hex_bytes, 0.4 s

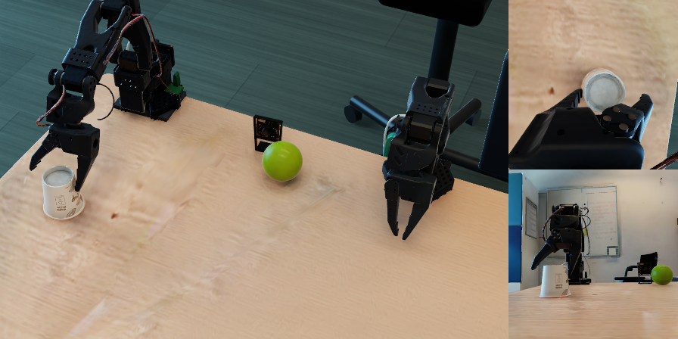R -272 881 914, -12 94 -33, -94 0 33, 67. Camera 933, 0 68 73, 100 0 0

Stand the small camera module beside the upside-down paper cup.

7EF7F6805800816800684
